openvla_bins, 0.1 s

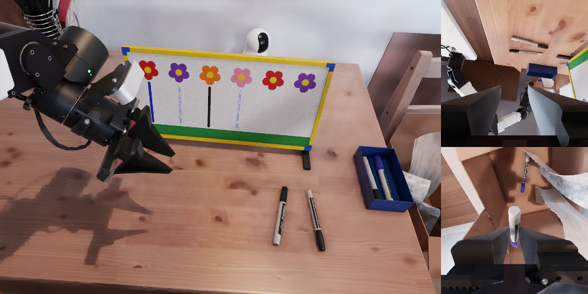R 632 81 691, 5 43 90, -95 -25 17, 12. L -83 20 465, 74 50 45, 1 -67 74, 33. Camera 586, 3 -65 -76

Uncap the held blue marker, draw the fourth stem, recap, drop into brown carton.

128 128 128 128 128 128 0 128 128 128 128 128 128 100
